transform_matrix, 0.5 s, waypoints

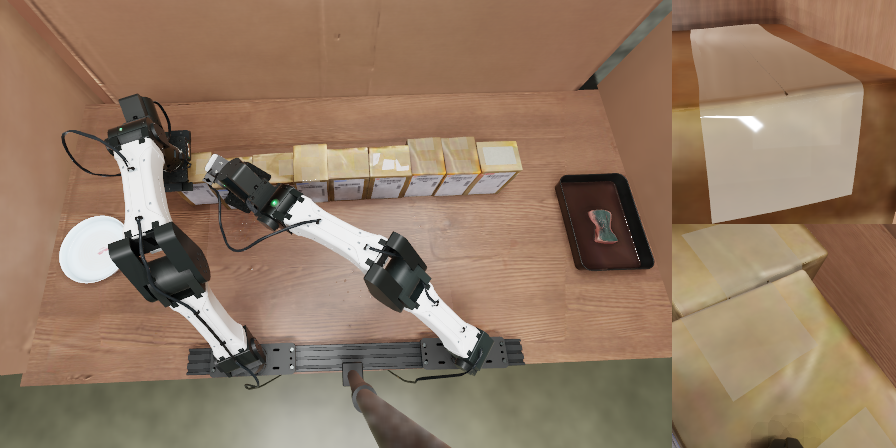R 415 280 156, 61 53 -59, 77 -56 31, 0. L 452 405 153, 30 6 -95, 95 3 30, 93. Camera 34 43 908, 32 0 -95, -3 -100 -1
right matrix: 0.166 0.773 0.613 0.415 0.645 -0.555 0.525 0.280 0.746 0.308 -0.591 0.156; gripper: 0.000
left matrix: -0.045 0.954 0.298 0.452 0.998 0.030 0.056 0.405 0.045 0.300 -0.953 0.153; gripper: 0.093

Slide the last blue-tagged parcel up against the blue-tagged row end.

right matrix: 0.179 0.777 0.603 0.414 0.657 -0.550 0.515 0.280 0.732 0.305 -0.609 0.146
left matrix: -0.032 0.950 0.310 0.456 0.998 0.016 0.055 0.401 0.048 0.312 -0.949 0.145; gripper: 0.094
